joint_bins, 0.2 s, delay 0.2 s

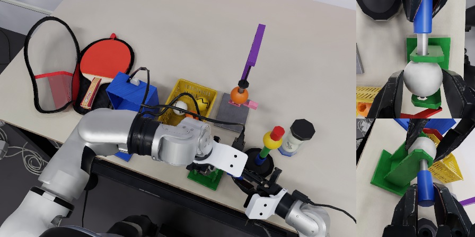R joints -31 -46 33 44 16 -60 54, 304 -94 74, 26 92 -29, 72 1 70, 16. L joints -89 21 -74 9 -41 73 -40, 302 -29 76, 19 -23 -95, -98 -1 -19, 40. Camera 74 -59 687, 43 21 -88, 44 -90 0

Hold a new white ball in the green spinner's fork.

128 129 129 121 124 135 123 0 128 128 128 128 128 128 128 100
